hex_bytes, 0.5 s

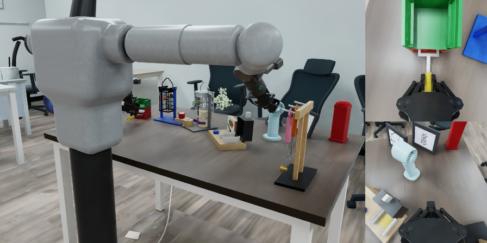R 326 251 1105, 52 65 55, 71 1 -70, 0. L -250 381 1564, 15 89 44, 95 0 -32, 14. Camera 417, 0 26 97, 100 0 0

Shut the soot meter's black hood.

84973086180F79E7E3FFF7927FE7DB800800800FFF
